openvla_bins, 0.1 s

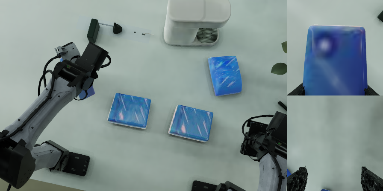R 351 134 999, 2 -5 100, -24 97 5, 63. L -221 -76 974, -31 -18 93, 87 -46 20, 48. Camera 1072, 0 -22 -98

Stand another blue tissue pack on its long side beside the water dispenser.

128 128 128 128 128 128 169 137 126 127 128 131 142 14
